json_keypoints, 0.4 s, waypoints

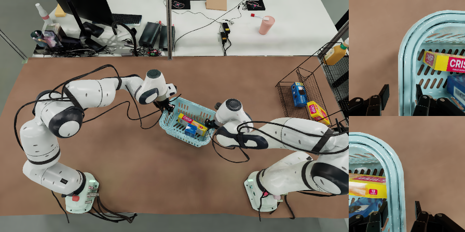R 283 -248 144, 4 10 -99, -46 -88 -11, 47. L 417 32 141, -8 -13 -99, -40 -90 15, 49. Camera -157 -12 1258, 44 -1 -90, -1 -100 0
{"right": {"points": [278.1, -259.9, 263.5, 298.1, -218.4, 147.7, 267.0, -277.5, 140.6]}, "left": {"points": [426.1, 47.7, 259.5, 402.6, 0.5, 146.3, 430.6, 62.7, 135.6]}}

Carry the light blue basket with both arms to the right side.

{"right": {"points": [283.0, -262.8, 280.8, 307.3, -212.4, 167.4, 272.4, -283.1, 156.5]}, "left": {"points": [425.0, 44.4, 280.1, 403.3, -4.6, 165.6, 435.2, 67.5, 156.2]}}
